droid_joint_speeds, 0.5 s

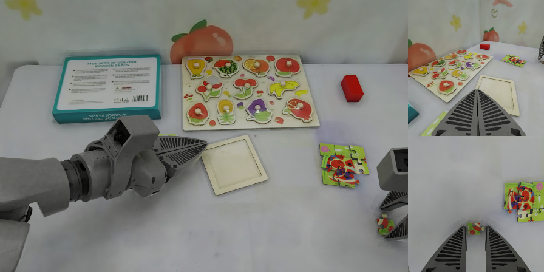R joints 6 -70 -113 -119 20 -56 53, 432 -302 24, 1 0 -100, 99 -16 1, 44. L joints 79 14 7 -95 9 26 -57, 582 22 35, 47 -74 -48, -84 -54 0, 0. Camera 256 45 584, 54 -5 -84, -4 -100 3

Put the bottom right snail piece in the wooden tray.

[-0.04, 0.02, 0.00, 0.03, 0.00, 0.02, -0.04, 0.63, 0.00, 0.00, 0.00, 0.00, 0.00, 0.00, 0.00, 1.00]
